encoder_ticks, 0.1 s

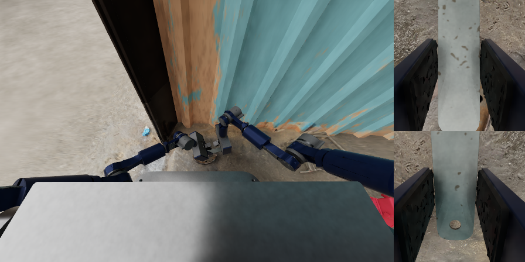R joints -53 94 46 -49 14 85 -65, 486 -164 137, 3 -15 -99, 98 20 0, 26. L joints -108 -111 141 -48 -22 45 35, 469 -83 120, 11 -56 -82, -98 -19 0, 27. Torso joints 20. Base. Camera 120 0 919, 53 0 -85, 0 -100 0
1448,3123,2574,1486,2212,3015,1309,26,819,787,3656,1502,1801,2562,2451,27,20,0,0,2048

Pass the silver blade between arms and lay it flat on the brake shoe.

1445,3118,2574,1484,2211,3016,1315,0,820,788,3656,1498,1801,2563,2449,0,20,0,0,2048
